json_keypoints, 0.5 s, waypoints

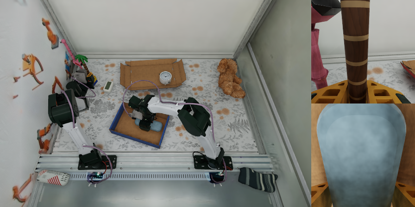R 220 42 22, 2 2 -100, 95 -31 1, 60. L 498 406 135, 99 -12 -2, -12 -99 1, 16. Camera -179 -1 946, 50 0 -87, 0 -100 0
{"right": {"points": [217.5, 39.4, 141.5, 182.4, 54.5, 21.0, 258.1, 29.8, 22.2]}, "left": {"points": [379.0, 420.4, 137.3, 495.8, 387.5, 135.3, 500.3, 423.6, 135.1]}}

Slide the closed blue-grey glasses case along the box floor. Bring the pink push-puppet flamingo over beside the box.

{"right": {"points": [213.8, 29.9, 142.8, 187.0, 38.9, 22.4, 244.0, 20.3, 23.2]}, "left": {"points": [375.5, 413.7, 143.6, 492.6, 386.3, 139.0, 495.6, 406.0, 139.5]}}
